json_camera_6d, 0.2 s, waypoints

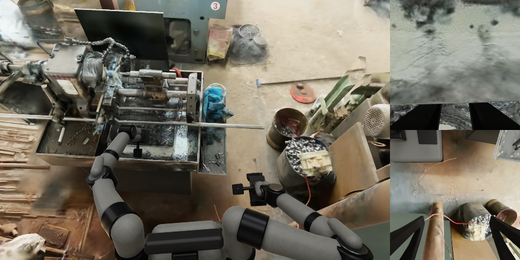R 255 271 1077, -7 36 93, -6 -93 36, 89. L -281 41 1312, -1 13 99, -100 -6 0, 34. Camera 1223, 0 -47 -88
{"right": {"position": [0.255, 0.271, 1.077], "rotation": [-0.995, 0.032, -0.092, -0.063, -0.932, 0.357], "gripper": 0.089}, "left": {"position": [-0.281, 0.041, 1.312], "rotation": [-0.060, 0.990, -0.130, -0.998, -0.060, 0.001], "gripper": 0.034}}

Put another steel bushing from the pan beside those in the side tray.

{"right": {"position": [0.255, 0.271, 1.078], "rotation": [-0.995, 0.031, -0.091, -0.062, -0.932, 0.358], "gripper": 0.089}, "left": {"position": [-0.278, 0.030, 1.282], "rotation": [-0.069, 0.989, -0.127, -0.997, -0.071, -0.010], "gripper": 0.000}}
